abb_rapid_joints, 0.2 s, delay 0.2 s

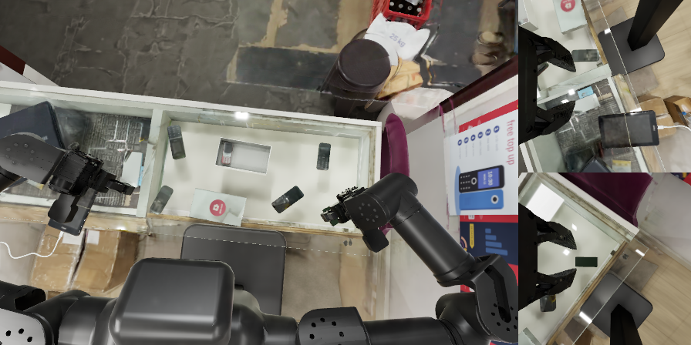R joints -55 -81 66 -122 79 -79 23, 265 -354 56, -1 0 -100, -60 80 1, 47. L joints -98 81 -107 -119 -42 -70 -53, 278 332 102, 0 0 -100, 37 93 0, 67. Camera 215 -100 1006, 15 0 -99, 10 -100 1
T_ROB_R: MoveAbsJ [-55.5,-80.5,65.9,-122.4,79.0,-79.3,23.1], vmax, fine, tool0;
T_ROB_R: g_MoveTo 47.0;
T_ROB_L: MoveAbsJ [-98.4,81.3,-107.1,-118.5,-42.0,-69.9,-52.8], vmax, fine, tool0;
T_ROB_L: g_MoveTo 67.5;

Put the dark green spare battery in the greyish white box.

T_ROB_R: MoveAbsJ [-54.0,-79.9,67.0,-122.4,79.3,-77.0,24.9], vmax, fine, tool0;
T_ROB_R: g_MoveTo 47.8;
T_ROB_L: g_MoveTo 67.7;
